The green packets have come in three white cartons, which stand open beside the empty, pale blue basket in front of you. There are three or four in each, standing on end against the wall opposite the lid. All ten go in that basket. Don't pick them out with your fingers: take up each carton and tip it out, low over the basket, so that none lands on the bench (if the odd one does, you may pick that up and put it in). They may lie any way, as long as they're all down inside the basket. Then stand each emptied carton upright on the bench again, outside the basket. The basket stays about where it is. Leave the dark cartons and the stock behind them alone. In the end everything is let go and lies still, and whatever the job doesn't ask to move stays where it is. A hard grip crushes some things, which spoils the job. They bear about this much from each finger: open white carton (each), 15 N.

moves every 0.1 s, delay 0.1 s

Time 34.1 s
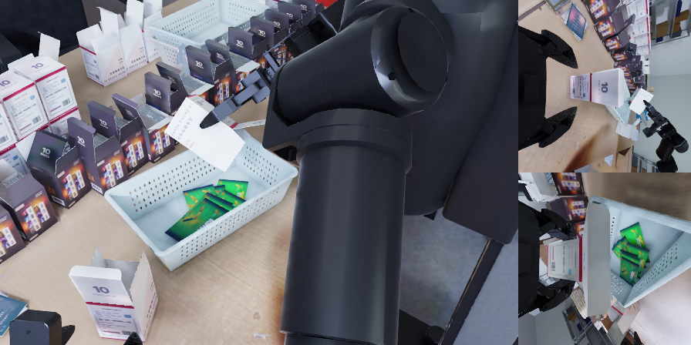C541 R474647455417553482495461408079e610610484 L445670355511547588599500488093e507594284

R511483486513494515500
R509469491505498516500
R506471495502499512500
R504479498501500506500
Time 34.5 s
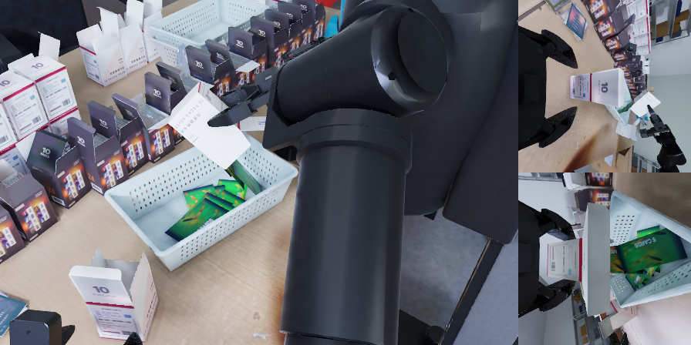C541 R477638452409537483507474404079e619607484 L445670355511547588599500488093e507594284

R501487499
R500495500
hold
hold
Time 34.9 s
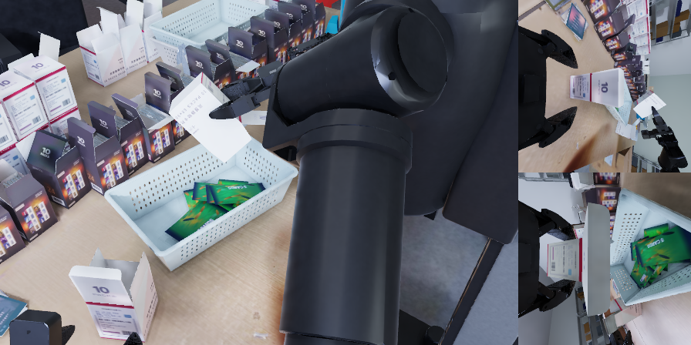C541 R478634451408535483508474404079e620606484 L445670355511547588599500488093e507594284

hold
R500500504495502498500
R500499509490504497500
R500500519482508494500
R501502525476511491500
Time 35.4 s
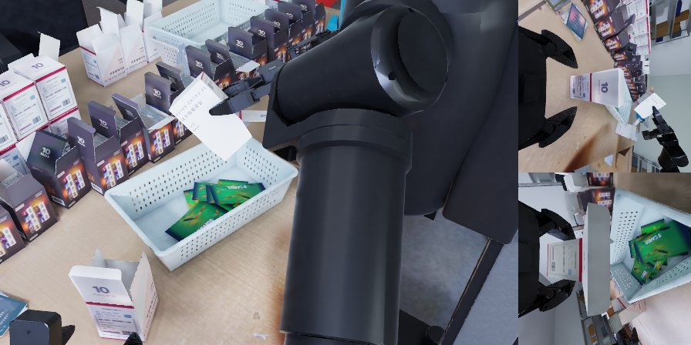C541 R478635454409537483501459409079e621606484 L445670355511547588599500488093e507594284

R502503531475512491500
R503504532474512491500
R505508533474512490500
R507509533475512490500
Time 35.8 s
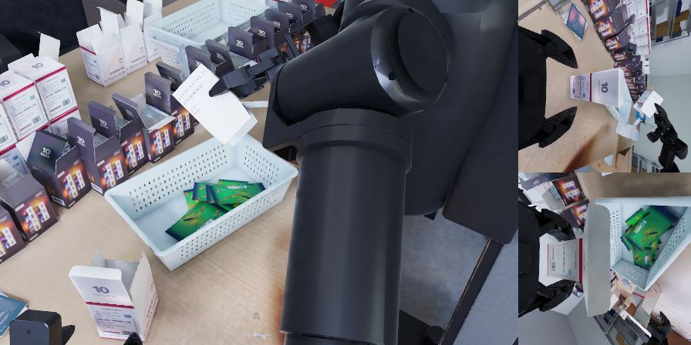C541 R480636466411543482479428433079e622605484 L445670355511547588599500488093e507594284

R510512533475511490500
R512514533474511490500
R513517533474511490500
R514518531475511490500
